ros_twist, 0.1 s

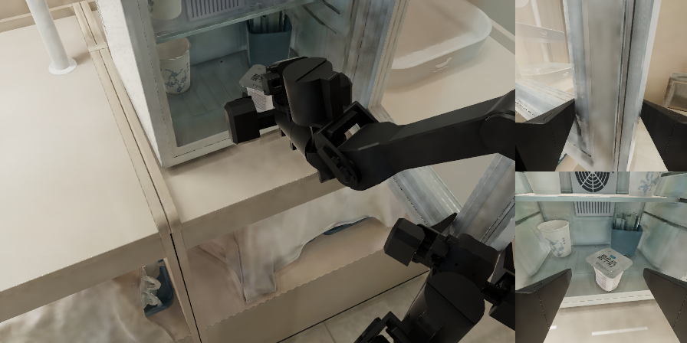R 530 -216 140, 95 -9 -29, -9 -100 3, 86. L 208 -365 87, 46 -89 -2, -89 -46 0, 69. Camera 41 38 615, 57 -27 -77, -42 -91 0

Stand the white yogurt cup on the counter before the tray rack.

right_twist: {linear: {x: 0.010, y: -0.004, z: -0.066}, angular: {x: 0.00, y: 0.00, z: 0.00}}
right_gripper: {position: 0.086}
left_twist: {linear: {x: 0.000, y: 0.000, z: 0.000}, angular: {x: 0.00, y: 0.00, z: 0.00}}
left_gripper: {position: 0.067}
